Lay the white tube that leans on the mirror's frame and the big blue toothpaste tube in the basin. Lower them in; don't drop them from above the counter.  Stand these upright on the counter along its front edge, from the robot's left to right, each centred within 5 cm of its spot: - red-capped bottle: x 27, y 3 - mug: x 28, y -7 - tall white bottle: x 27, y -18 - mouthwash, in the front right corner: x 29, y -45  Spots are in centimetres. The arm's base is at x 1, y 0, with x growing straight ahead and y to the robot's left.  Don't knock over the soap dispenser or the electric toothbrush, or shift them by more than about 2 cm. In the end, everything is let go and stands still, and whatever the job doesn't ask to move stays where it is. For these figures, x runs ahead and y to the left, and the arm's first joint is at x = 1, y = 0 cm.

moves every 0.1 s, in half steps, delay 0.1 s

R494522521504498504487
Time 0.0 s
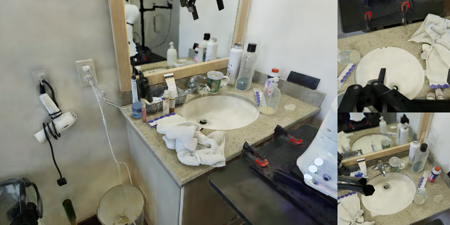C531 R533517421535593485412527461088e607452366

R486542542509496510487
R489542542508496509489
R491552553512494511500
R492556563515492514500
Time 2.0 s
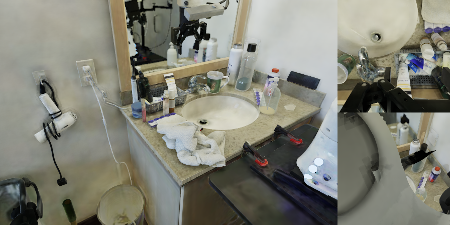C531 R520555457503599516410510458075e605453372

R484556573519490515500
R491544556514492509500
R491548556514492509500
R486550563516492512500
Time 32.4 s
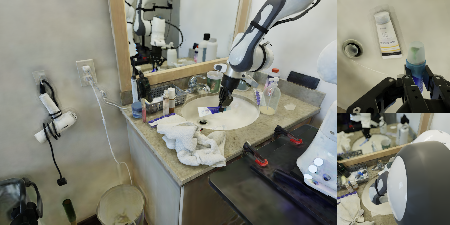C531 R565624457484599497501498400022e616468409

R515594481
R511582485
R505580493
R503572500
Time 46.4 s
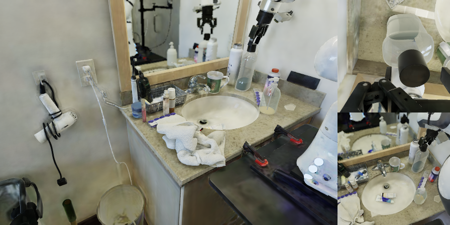C531 R615563533484598512428497431073e635469409

R501526507506504495500
R499526508506504495500
R499526508507504496500
R500522506506504498500
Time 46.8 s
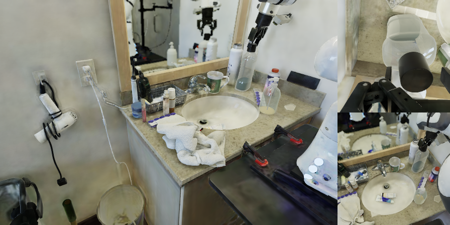C531 R615566534484598512428497431073e635470410

R501518504506506498500
R504512504504504496500
R504508504506504495460
R501506504506504495460
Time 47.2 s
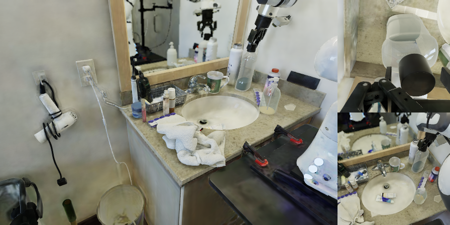C531 R615567534484598512428497431071e635471411

R501506504507506496460
R501506504506506498460
R503506503506506498460
R503506503504506496460
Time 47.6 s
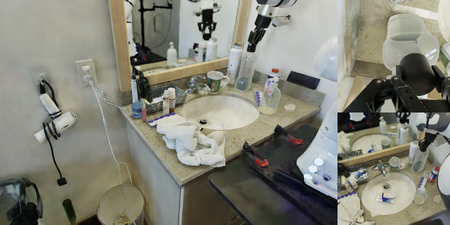C531 R615567534484598512428497430047e635471411

R503506503504506496460
R503506503504506496460
R503506503504506496490
R503506503504506496490
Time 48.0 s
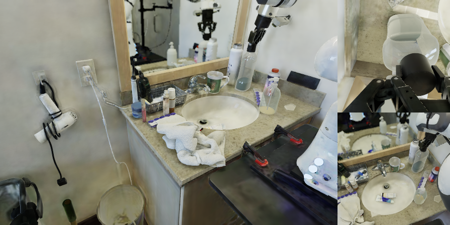C531 R615567534484598512428497431047e635471411

R501506501504504496490
R503506500
R503506497
R504506496
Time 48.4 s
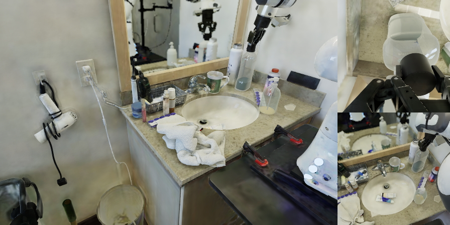C531 R615567535485598514427498432047e635471411

R504506496
R504506496
R504506496
R504506496
R505506493
R505506493
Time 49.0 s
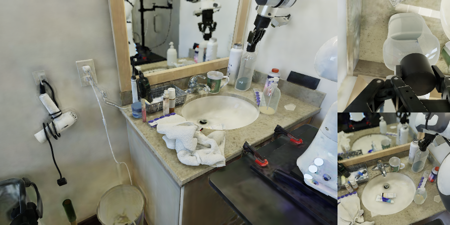C531 R615567535485598514427499432047e635470410

R508480491
R509456489
R511430485
R510406478
R508390466500514500490
R501382459499528501490
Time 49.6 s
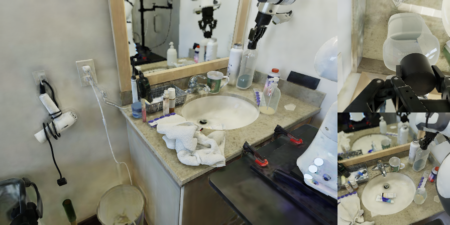C531 R616561535487598517426502433047e634468407

R492376446496540504490
R487378431496548504490
R488380420496550504490
R491384412496552504490
